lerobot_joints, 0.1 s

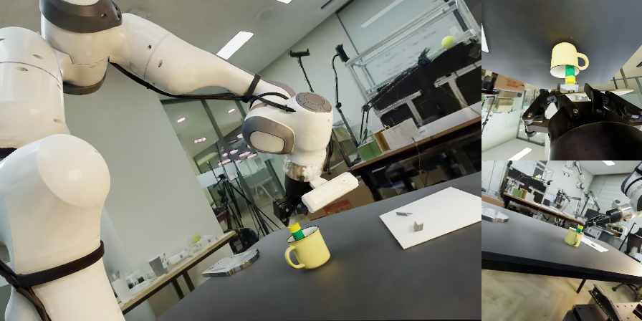R joints 25 22 -37 -131 84 118 -141, 550 57 144, 28 71 -64, -93 37 1, 62. Camera -86 -463 286, 72 69 7, 64 -63 -44
{"j1.pos": 25.3, "j2.pos": 22.4, "j3.pos": -36.8, "j4.pos": -130.7, "j5.pos": 84.2, "j6.pos": 117.7, "j7.pos": -141.3, "grip.pos": 70}

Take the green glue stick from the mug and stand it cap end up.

{"j1.pos": 25.3, "j2.pos": 24.1, "j3.pos": -35.6, "j4.pos": -130.0, "j5.pos": 86.1, "j6.pos": 118.0, "j7.pos": -142.0, "grip.pos": 71}
